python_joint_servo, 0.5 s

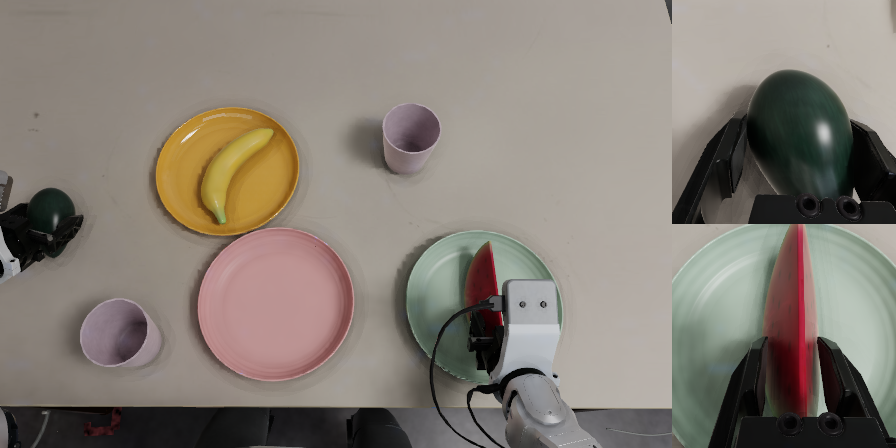R joints 23 -40 -11 -40 56 53 -15, 237 -221 39, 75 6 -66, 7 -100 -1, 32. L joints -17 56 -1 39 -30 22 -40, 343 348 22, 76 -17 -63, -21 -98 1, 60. Camera 89 -42 685, 37 2 -93, 6 -100 0
right.servo_j([0.399, -0.704, -0.190, -0.699, 0.980, 0.925, -0.254])
right.gripper.move(0.032)
left.servo_j([-0.299, 0.974, -0.010, 0.679, -0.517, 0.388, -0.700])
left.gripper.move(0.060)

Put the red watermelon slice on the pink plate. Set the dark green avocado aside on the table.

right.servo_j([0.382, -0.717, -0.254, -0.736, 1.071, 0.994, -0.295])
right.gripper.move(0.018)
left.servo_j([-0.299, 0.980, -0.010, 0.687, -0.517, 0.388, -0.702])
left.gripper.move(0.072)
